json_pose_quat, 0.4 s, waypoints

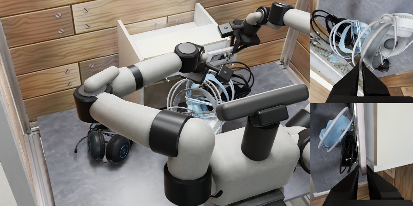R 541 -269 374, 25 26 -93, 97 -5 24, 19. L 427 -76 379, 25 -19 -95, -66 68 -31, 7. Camera -433 366 1235, 67 -23 -71, -33 -94 0
{"right": {"position": [0.541, -0.269, 0.374], "rotation": [0.006, -0.700, -0.691, -0.183], "gripper": 0.019}, "left": {"position": [0.427, -0.076, 0.379], "rotation": [0.081, -0.376, 0.913, -0.137], "gripper": 0.007}}

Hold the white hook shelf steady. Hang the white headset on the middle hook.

{"right": {"gripper": 0.009}, "left": {"position": [0.428, -0.082, 0.381], "rotation": [0.080, -0.369, 0.916, -0.138], "gripper": 0.000}}
